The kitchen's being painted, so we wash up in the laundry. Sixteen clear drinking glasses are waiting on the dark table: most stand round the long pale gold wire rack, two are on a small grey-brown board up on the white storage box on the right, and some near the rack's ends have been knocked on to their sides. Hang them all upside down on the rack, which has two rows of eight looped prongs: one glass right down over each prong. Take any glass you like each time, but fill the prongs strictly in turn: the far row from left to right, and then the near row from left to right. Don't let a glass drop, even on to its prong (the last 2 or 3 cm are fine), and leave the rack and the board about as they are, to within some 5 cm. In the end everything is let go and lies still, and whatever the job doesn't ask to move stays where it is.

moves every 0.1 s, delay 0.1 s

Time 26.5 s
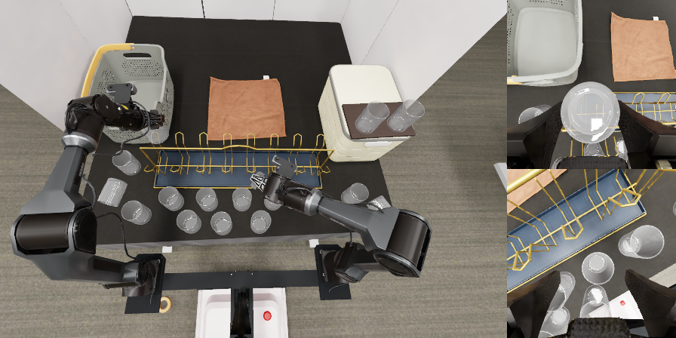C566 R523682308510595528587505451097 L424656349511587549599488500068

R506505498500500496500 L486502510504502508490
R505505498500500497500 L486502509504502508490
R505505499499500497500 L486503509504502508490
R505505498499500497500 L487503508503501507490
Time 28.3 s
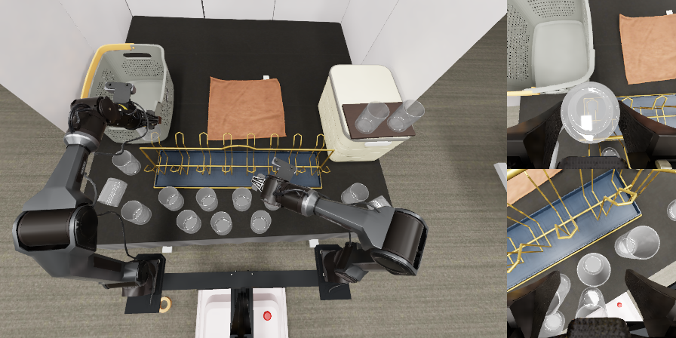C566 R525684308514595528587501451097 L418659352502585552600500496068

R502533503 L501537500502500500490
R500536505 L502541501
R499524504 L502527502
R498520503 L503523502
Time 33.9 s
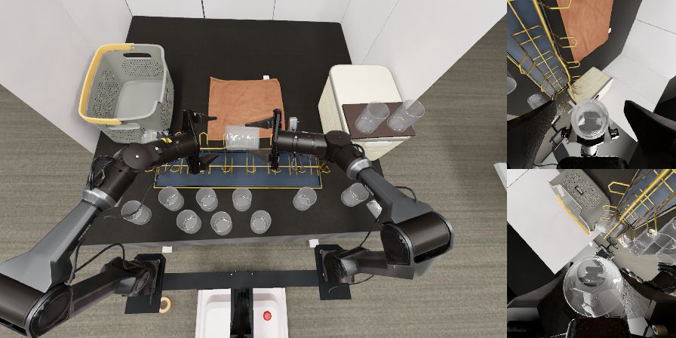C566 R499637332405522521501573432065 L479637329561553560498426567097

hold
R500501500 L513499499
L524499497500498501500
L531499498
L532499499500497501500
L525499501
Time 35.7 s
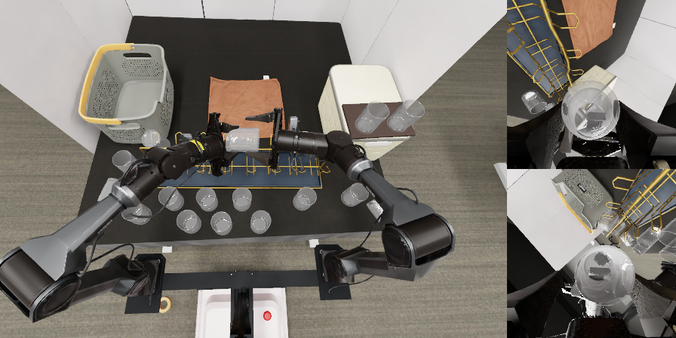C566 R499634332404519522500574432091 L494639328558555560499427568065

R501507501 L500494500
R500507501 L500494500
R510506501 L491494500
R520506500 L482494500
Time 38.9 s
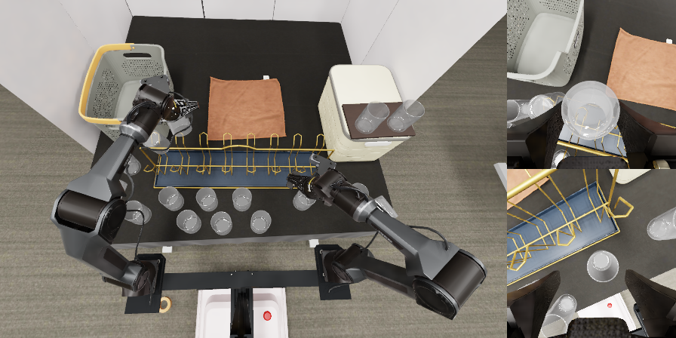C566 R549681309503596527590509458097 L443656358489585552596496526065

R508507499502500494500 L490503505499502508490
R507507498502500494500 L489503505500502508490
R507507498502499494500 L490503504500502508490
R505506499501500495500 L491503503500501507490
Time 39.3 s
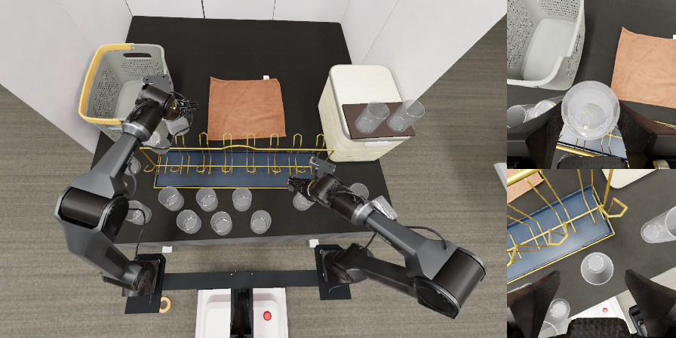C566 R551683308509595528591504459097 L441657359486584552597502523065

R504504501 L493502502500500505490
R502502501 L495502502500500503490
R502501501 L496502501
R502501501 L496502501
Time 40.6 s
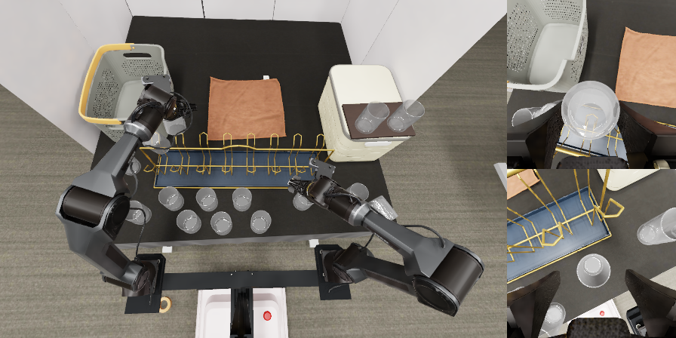C566 R553684308512595529591501459097 L439657360482584552597507522065

R502532502 L502536488
R502534504 L504536487503499500490
R501524504 L505522491504499499490
R500520504 L504518493504499499490
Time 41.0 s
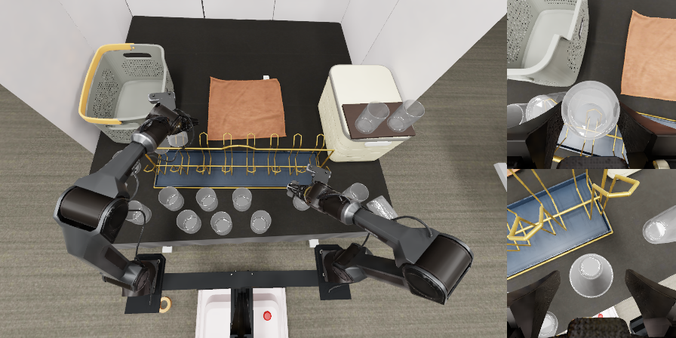C566 R554695308513595528591499459097 L439672356480584551597509522065

R499519503 L503519493504500498490
R499518502 L503516494503500498490
R499514502 L503513495
R499508502501500501460 L503504497502499499514
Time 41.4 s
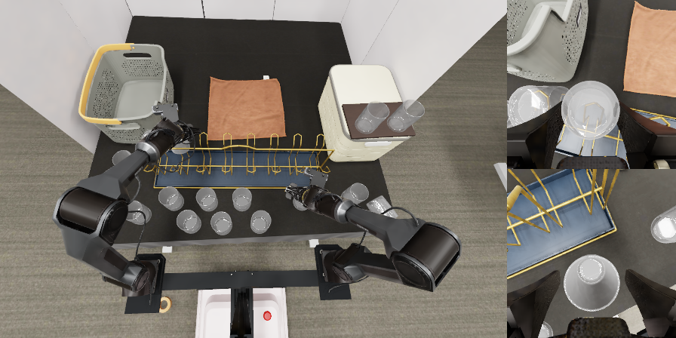C566 R554701308513595529591500459097 L439679353481583553597508522065

R500503502501500501460 L503500499501499499513
R500501502500501501474 L502498499501499499508
R500500501500501501491 L501501497
R501500501500501501491 L500501497
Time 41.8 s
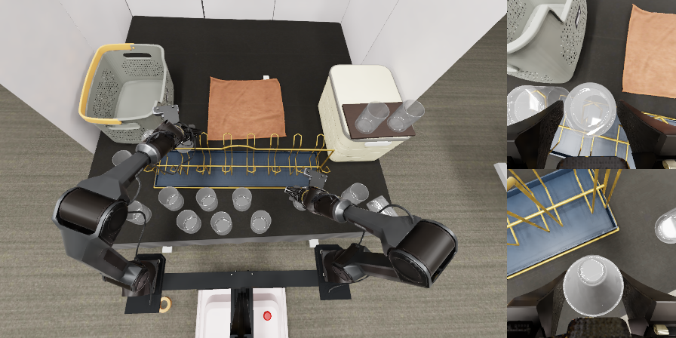C566 R553702309513595529592500460066 L440679354481582555597507522076

R500500501500501501491 L500502496
R500490501 L500493499
R500480500 L500485502
R493468501500501504490 L500475505
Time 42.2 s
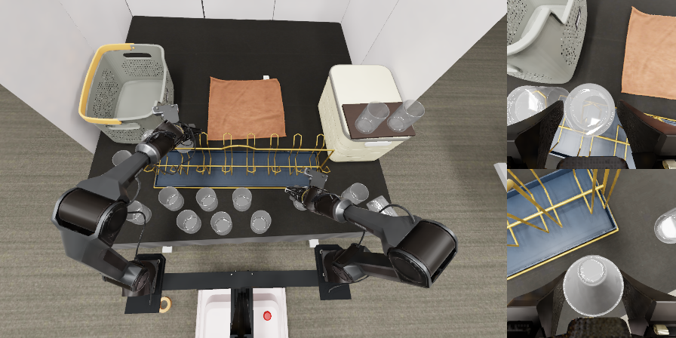C566 R554702308512595529591500459066 L440678354481581555597507523076

R487458502500501508490 L500470506
R476454502499502514490 L502469501498498494500
R468454500498503519490 L505469496497495489500
R463458500497504523490 L509474490497494483522
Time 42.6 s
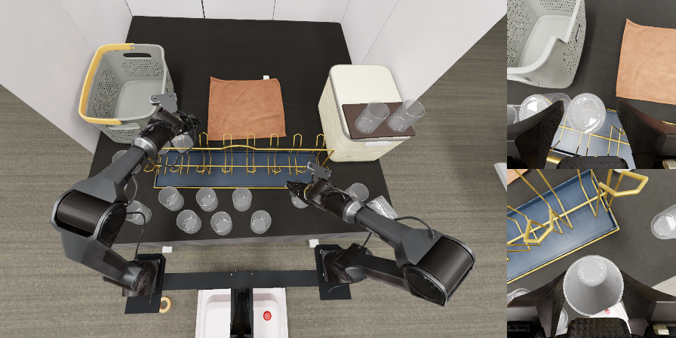C566 R551692309507596527590506457066 L441669356482581556597506523076

R462461500497504524490 L510478487496492480522
R472471501498502518490 L506487489497494485511
R472471502499502519490 L508490488497494485500
R469468503498502521490 L510490486497493482500
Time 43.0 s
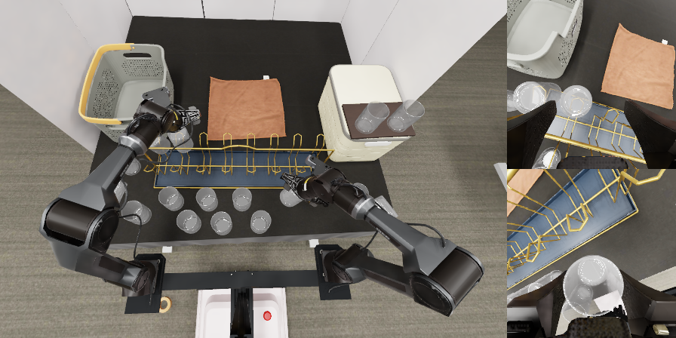C566 R540682307486597520584523450066 L446661353496584553594486531098

R465463506498503525490 L512489483496492479500
R463460507499503527490 L514491481495491477500
R465459510500503528490 L514492480495491477500
R466459512500503528490 L515493480495490476500
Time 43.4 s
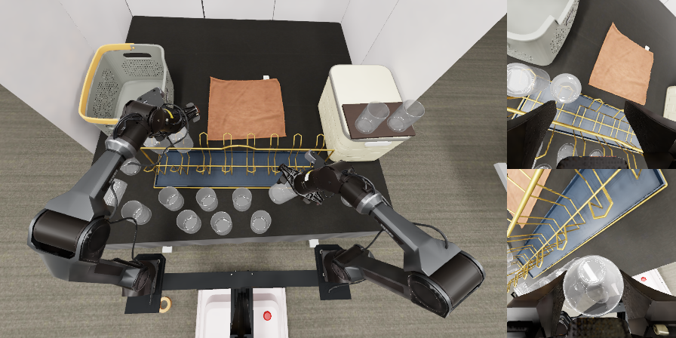C566 R531674308464592515574538444066 L451656349510584553586466538098

R468457517500503528490 L515491482495490476500
R470456520500503528490 L515490484496490476500
R472458522500503528490 L516489485497490476500
R474458522501503528490 L516488485497490476500
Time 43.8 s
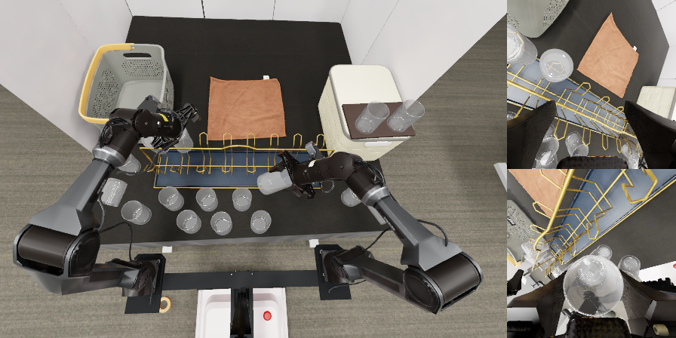C566 R522664313440579515557554439066 L456652342526582551571448548098

R475457523501503528490 L516488485497490476500
R475456524501503528490 L516487485496490476500
R476455524501503528490 L516487486496490476500
R476455523502502529490 L516486486496490476500
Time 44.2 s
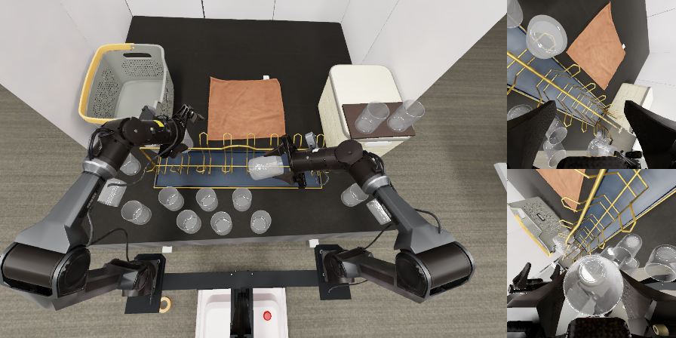C566 R516656320424563516539564434066 L461648338539576552553435555098

R474454523502502529490 L517486487496490476500
R471453523502502529490 L517486487496490476500
R468457519503502525490 L518486488496491478500
R468462514503501520490 L517488490497492481500
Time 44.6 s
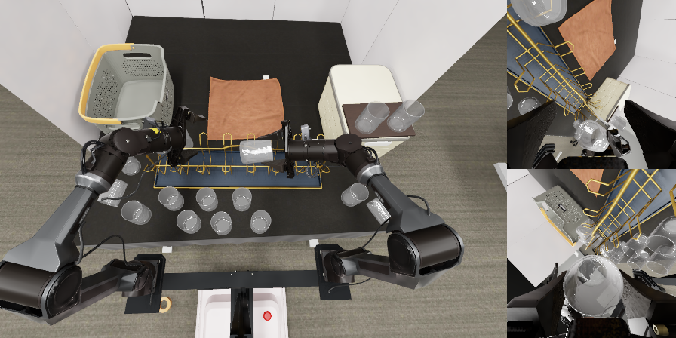C566 R508646329410538519515570430066 L467642332552565555525426563098

R470467509503501516490 L516490492497493484500
R477472506504500512490 L512493495498496489500
R486476503504500508490 L513495496498497491500
R492479501504500506490 L513496497498497493500
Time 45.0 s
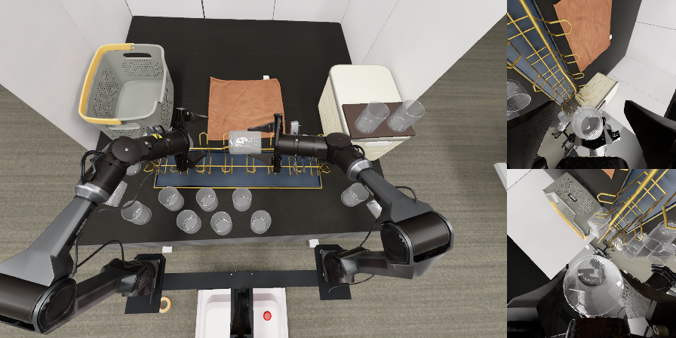C566 R501642332406527521504571429066 L472639330558557558509425565098

R495480500504499505490 L513496497498497494500
R496480499504499505490 L512497498498498494500
R496480499504499505490 L510498498499498495500
R496480499504499505490 L509498498499499496500
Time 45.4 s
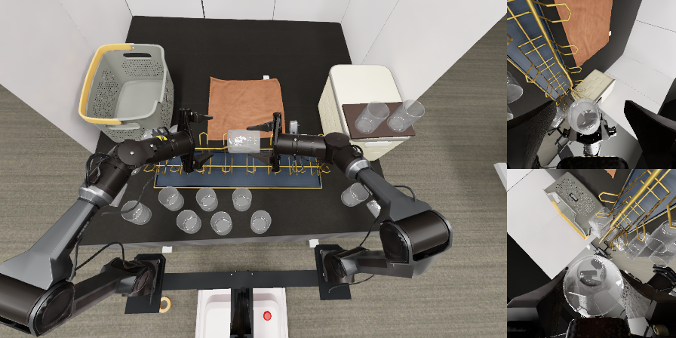C566 R500641332406526521503571430066 L476638329559555559503425566098

R496482498503499504490 L509498498499498496500
R497487497503499503490 L509498498499498496500
R498491496 L506499499499499497500
R499495497 L503500500
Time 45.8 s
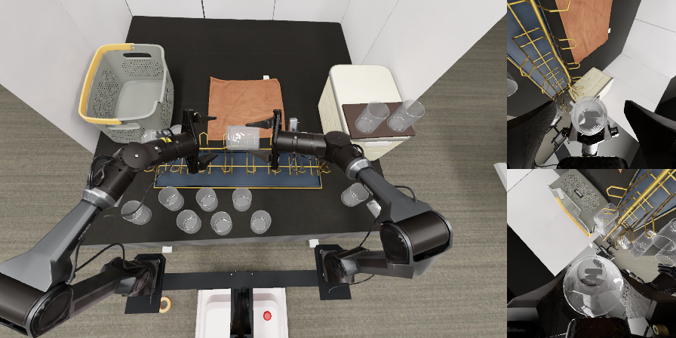C566 R499638333405522522501573431066 L479637329560553560500425567098

R500498498
hold
hold
hold
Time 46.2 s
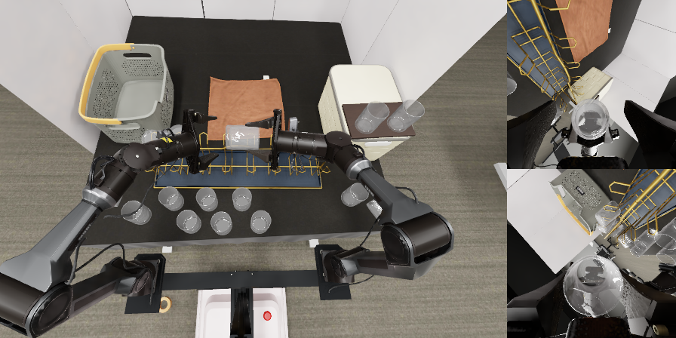C566 R499637332405521522501573432066 L479637329560553560499425567098

hold
hold
hold
hold
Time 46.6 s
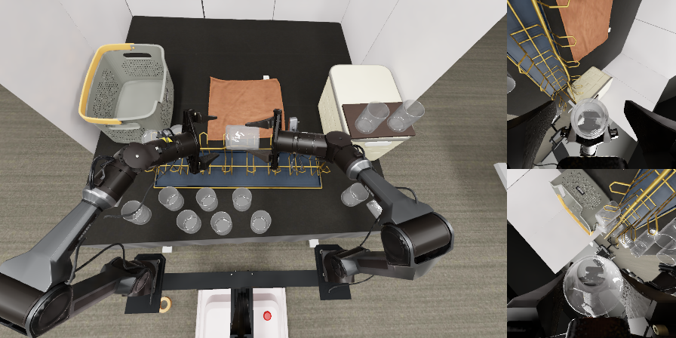C566 R499637332405521522501574432066 L479636329561552560498426567098

hold
L512500499500499501500
L524499498
L531499499499498501500
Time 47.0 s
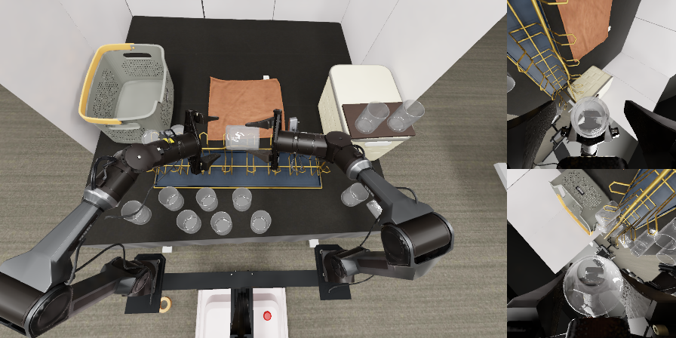C566 R499637332405521522501573432066 L480636328561552560499425566098

L532497501500497501500
L525496503
L520496504
L510496504501499500460
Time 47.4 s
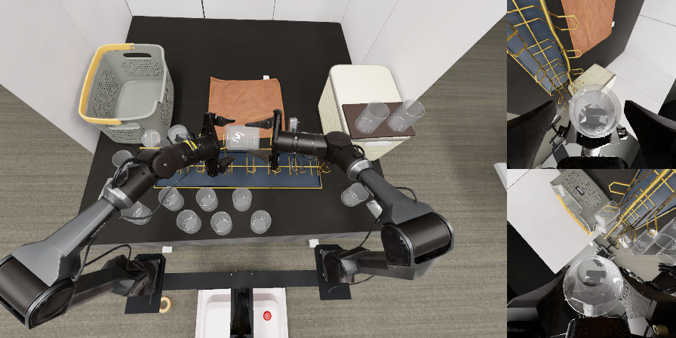C566 R499637332405521522501573432066 L492637327559554559499427568098

L505497504501499500460
L501497504501499500473
L501499502500500501491
L501499502501500501491
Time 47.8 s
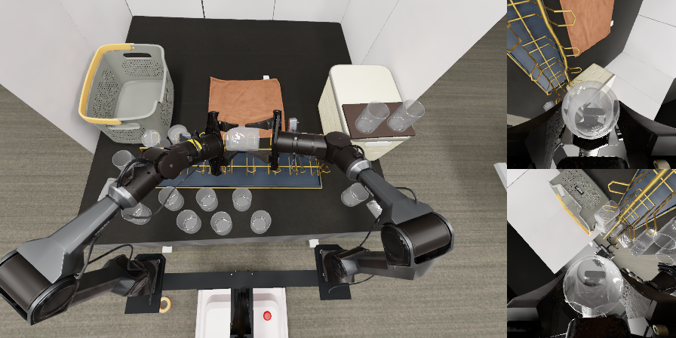C566 R499637332405521521501573432066 L493637328559554560498426567066

L501499502501500500491
R500499501499500500527
R500499501500500500527
R500501501499500499517 L501498501
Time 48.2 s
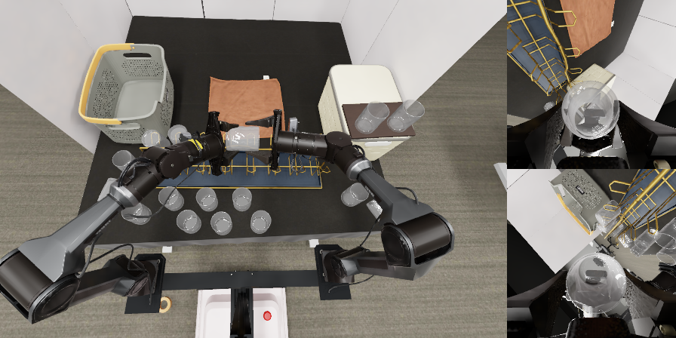C566 R499636332405521521501573432075 L493637328559554560499426568066

R500506500 L500493500
R500507500 L499493500
R500506500 L499493500
R500506500 L499493500
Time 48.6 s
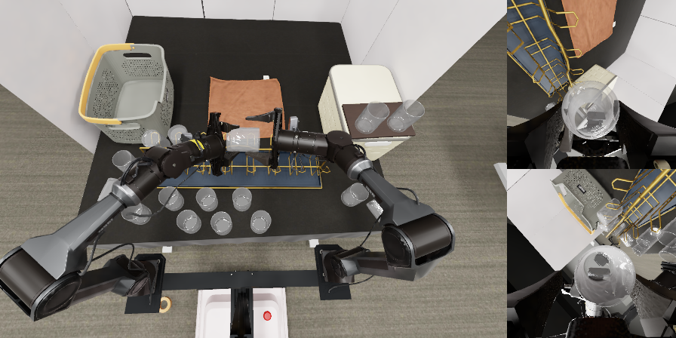C566 R499635332404520522500573432091 L494639328558555559500427568066

R510505500 L490494500
R520505501 L482495500
R529504501500502498500 L472499502501501502490
R533503499499503496500 L465503504500502506490
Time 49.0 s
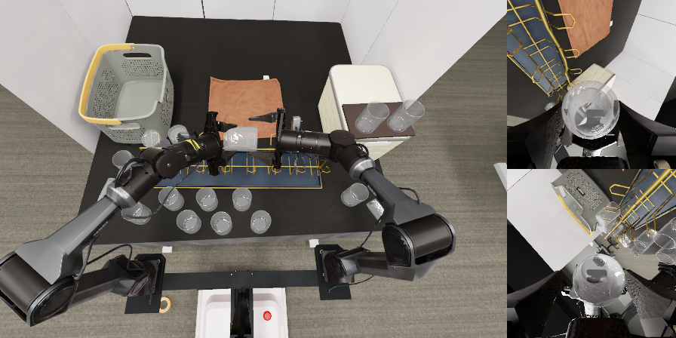C566 R502636333405521522501573432091 L491637328559554560500425566066

R529501497499508491500 L468507508501505512490
R524501497498511488500 L472510511502508516490
R521502500498516485506 L479511514502510519490
R519503502499519484506 L482512518503511521490
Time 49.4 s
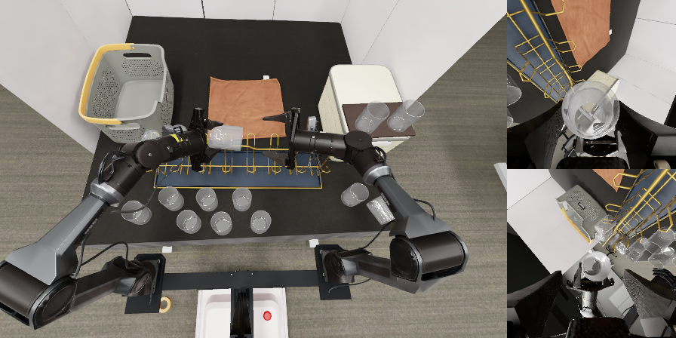C566 R512635333409530530502573432093 L481638330555560558513425564066

R518504503500521484500 L485514519502511523490
R517505504501521484500 L485515519502511523490
R509505504501518487500 L486515519502510523490
R501505504501514490500 L486515519502510523490
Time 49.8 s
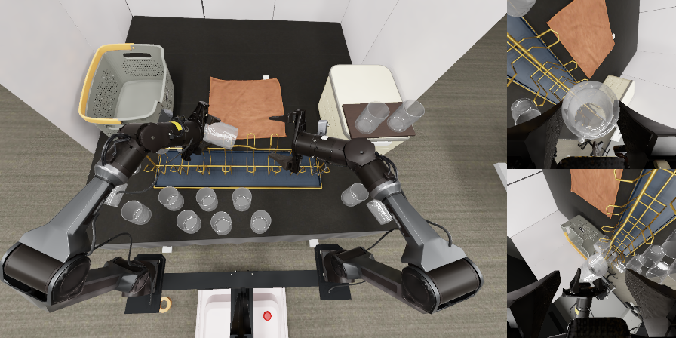C566 R516636333422544545502573432097 L477641335548569554537428559066

R499502503502509495500 L486515519502510523490
R500498504502505498500 L486514519502510523490
R501496503502503500500 L487514519502510524490
R502496503 L487513519502510524490
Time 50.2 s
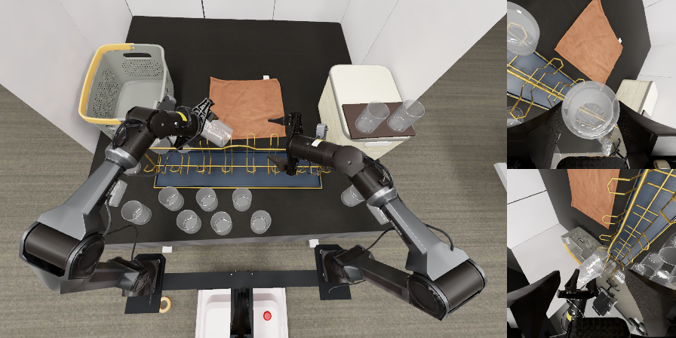C566 R516638333431551552501572431097 L473645342536578552560438551066

R502496503 L488513518502510524490
R502496503 L488513517502510524490
R501497502 L488513518502510524490
R501498501 L488512518502510524490
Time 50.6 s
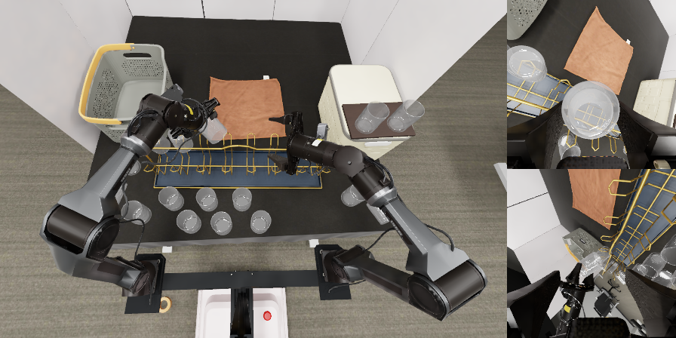C566 R517638333432550553500573431097 L469649348522583551579455541066

L488512518501510524490
L488511518501509523490
L491509512500506517490
L491508510500505515490
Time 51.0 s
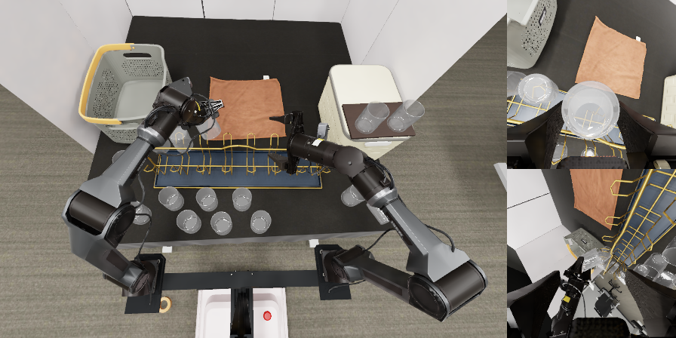C566 R517637334432549554499573432097 L466653354505586551593478528066

L492508509500505514490
L492507509501505514490
L493506508500503512490
L493506507500503511490
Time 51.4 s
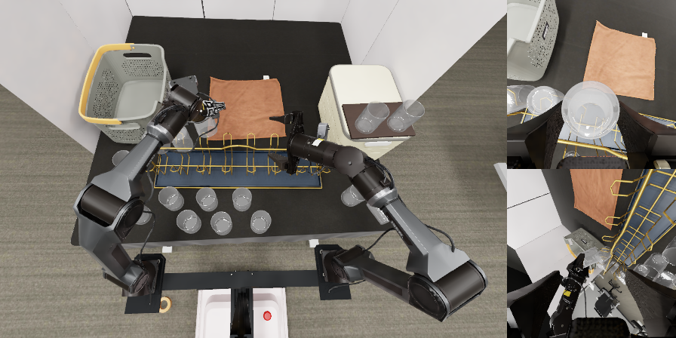C566 R517637334432549554499573432097 L464655358497585552597490521066

L493506507500502511490
L492506506500503511490
L492506506500502510490
L493504504499501508490
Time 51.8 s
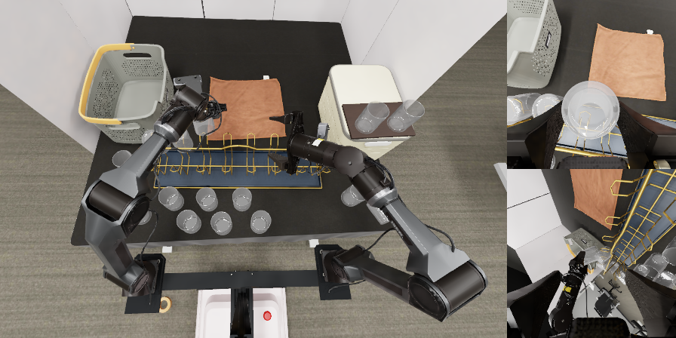C566 R517637334432549554499573432097 L463656360491584553599500517066

L495503502499500505490
L495502500499499503490
L496502499
L496502499
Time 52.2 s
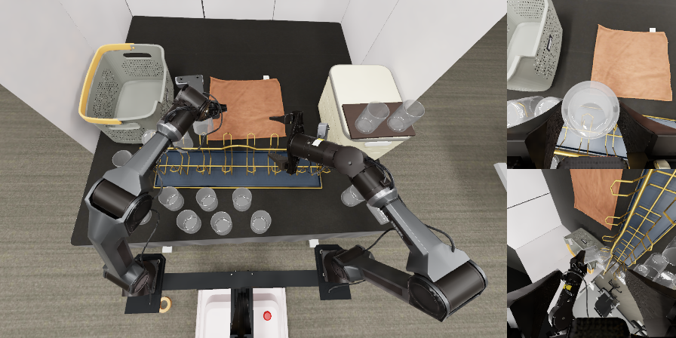C566 R517637334432549554499573432097 L463657361489584553599503516066

L496502499
L496502499
L497501499
hold
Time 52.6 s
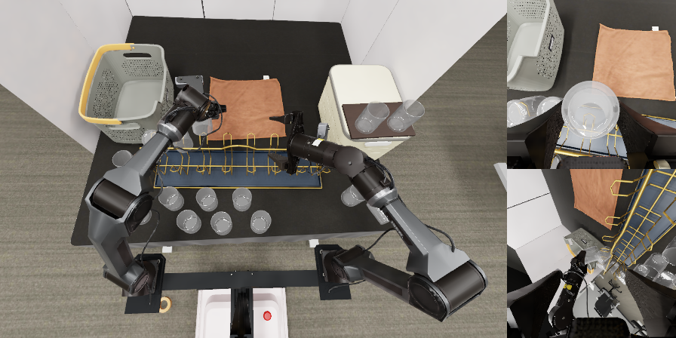C566 R517637334432549554499573432097 L462657361487584553599505516066

hold
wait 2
L501514496
L501527492501500500490
L502537489
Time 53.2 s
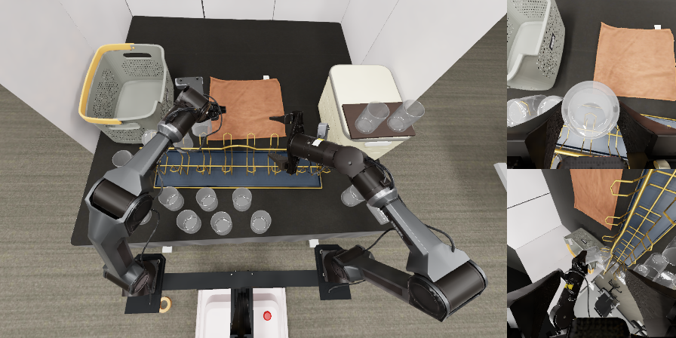C566 R517637334432549554499573432097 L461660360486584552598506516066

L504538488503501499490
L504524492504501498490
L504520493504500498490
L503521493503500498490
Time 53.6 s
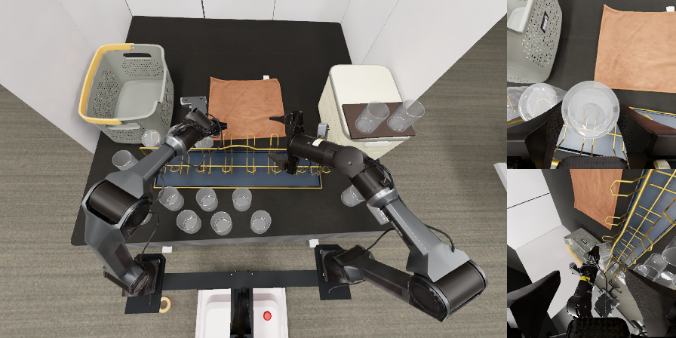C566 R517637334432549554499573432097 L462673355485584552598507516066

L502519494503500498490
L502515495
L502506497502501498514
L502500499501501499513
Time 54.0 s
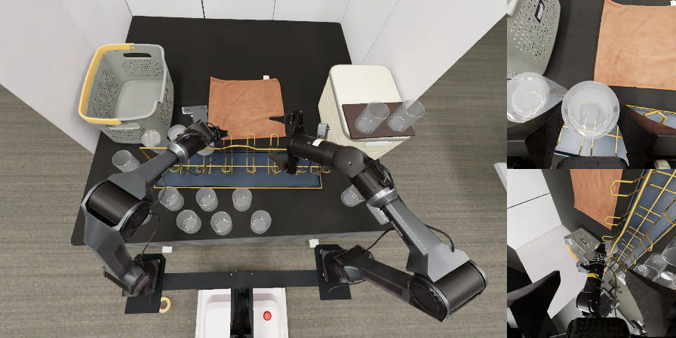C566 R517637334432549554499573432097 L462679353485583553598507517066

L501498499501501499508
L500503498
L500504497
L500504497
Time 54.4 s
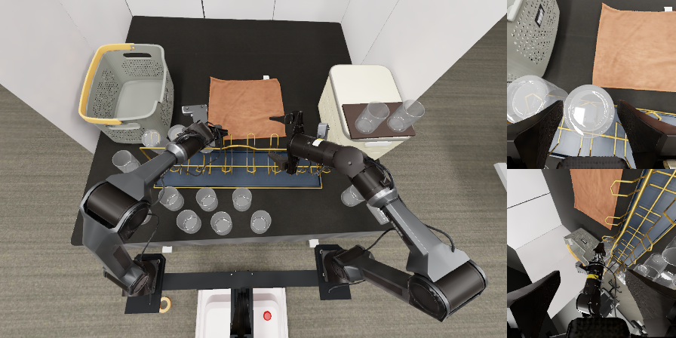C566 R517637334432549554499573432097 L462678354487582556599505516077

L499496499
L499487502
L499478504
L498471505
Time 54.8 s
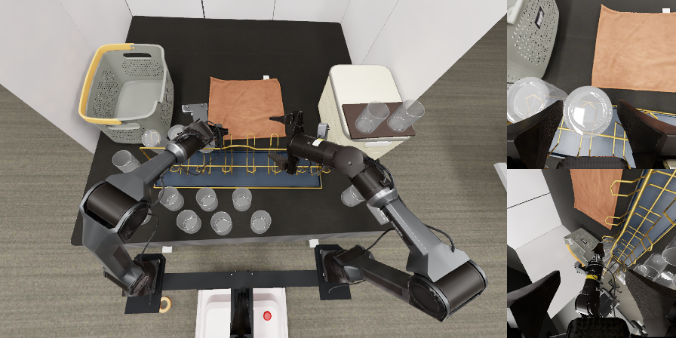C566 R517637334432549554499573432097 L463676355487582556599505515077

L499472490497498499500
L502474476496497499500
L503484463495496499521
L507492456494497498521
